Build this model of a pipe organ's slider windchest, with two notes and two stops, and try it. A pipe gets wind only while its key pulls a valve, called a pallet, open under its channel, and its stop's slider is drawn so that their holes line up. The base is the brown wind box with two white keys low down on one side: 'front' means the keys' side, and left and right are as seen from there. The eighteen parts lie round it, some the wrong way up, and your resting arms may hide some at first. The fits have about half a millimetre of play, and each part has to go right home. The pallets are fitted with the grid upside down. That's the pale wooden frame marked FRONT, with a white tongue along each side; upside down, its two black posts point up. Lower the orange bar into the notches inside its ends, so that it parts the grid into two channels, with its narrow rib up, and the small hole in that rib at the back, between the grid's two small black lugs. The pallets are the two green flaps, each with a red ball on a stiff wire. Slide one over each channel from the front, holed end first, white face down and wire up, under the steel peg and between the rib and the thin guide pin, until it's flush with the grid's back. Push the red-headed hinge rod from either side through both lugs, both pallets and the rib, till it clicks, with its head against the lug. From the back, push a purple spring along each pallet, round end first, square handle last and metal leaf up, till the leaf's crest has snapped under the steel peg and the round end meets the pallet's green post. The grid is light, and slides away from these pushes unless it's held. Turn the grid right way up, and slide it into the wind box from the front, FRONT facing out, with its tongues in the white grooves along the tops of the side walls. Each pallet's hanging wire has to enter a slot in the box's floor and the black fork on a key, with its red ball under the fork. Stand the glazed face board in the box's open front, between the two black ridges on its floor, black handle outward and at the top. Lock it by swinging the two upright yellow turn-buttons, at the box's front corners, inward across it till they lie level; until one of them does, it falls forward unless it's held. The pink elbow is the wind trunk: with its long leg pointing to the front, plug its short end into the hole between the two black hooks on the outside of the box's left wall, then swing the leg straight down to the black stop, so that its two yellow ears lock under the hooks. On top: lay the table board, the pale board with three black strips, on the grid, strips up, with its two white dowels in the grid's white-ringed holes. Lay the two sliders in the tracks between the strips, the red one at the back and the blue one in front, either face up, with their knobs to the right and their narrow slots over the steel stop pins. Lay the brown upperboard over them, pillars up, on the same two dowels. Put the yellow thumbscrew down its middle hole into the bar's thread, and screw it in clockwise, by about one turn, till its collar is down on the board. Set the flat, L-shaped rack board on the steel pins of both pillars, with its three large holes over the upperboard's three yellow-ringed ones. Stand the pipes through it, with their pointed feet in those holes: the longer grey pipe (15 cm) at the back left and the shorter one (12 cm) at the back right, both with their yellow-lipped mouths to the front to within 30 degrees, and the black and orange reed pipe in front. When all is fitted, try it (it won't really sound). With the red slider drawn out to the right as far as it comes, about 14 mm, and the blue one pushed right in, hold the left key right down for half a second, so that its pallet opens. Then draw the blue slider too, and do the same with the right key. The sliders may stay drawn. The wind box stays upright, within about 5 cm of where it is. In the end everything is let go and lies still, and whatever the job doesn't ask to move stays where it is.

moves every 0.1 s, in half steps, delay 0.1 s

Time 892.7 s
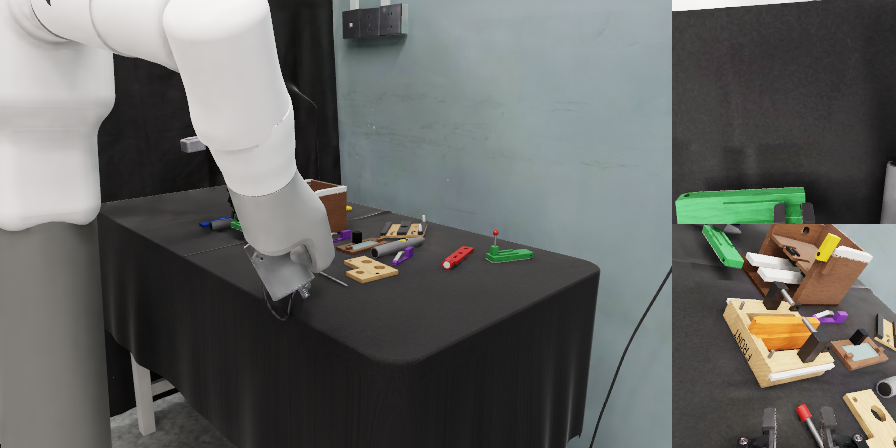C515 R481576483498523597583446514030e473495377 L444577553484598485432500573011e388473577

R512492521515468446500 L507464435500446500490
R512490521515468446500 L504480421500446500490e502472496
R514490521515470448500 L502488417500448500490e507478493
R512490521515470448500 L498496420502452502490
